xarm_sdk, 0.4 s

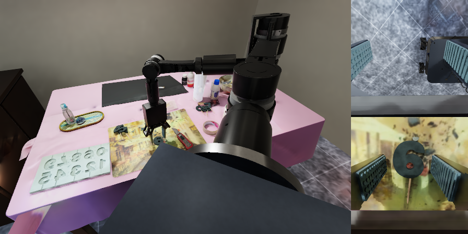R 389 -515 30, 0 1 -100, -57 -82 0, 57. L 367 432 181, 0 1 -100, -1 -100 -1, 84. Base. Head -65 40. Camera 72 -51 642, 32 -68 -65, -91 -42 -1
right.set_servo_cartesian([389.1, -515.1, 30.3, -179.8, 0.3, -34.7])
right.set_gripper_position(578)
left.set_servo_cartesian([367.2, 431.9, 181.0, -179.5, 0.1, -0.4])
left.set_gripper_position(850)
base.move(0.0, 0.0, 0.0)
head.move(-65.0, 39.9)

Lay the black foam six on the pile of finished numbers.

right.set_servo_cartesian([388.8, -515.1, 25.9, -179.7, 0.4, -34.6])
right.set_gripper_position(601)
left.set_servo_cartesian([367.2, 431.9, 181.0, -179.5, 0.1, -0.5])
base.move(-0.1, 0.1, 0.0)
head.move(-64.9, 39.9)
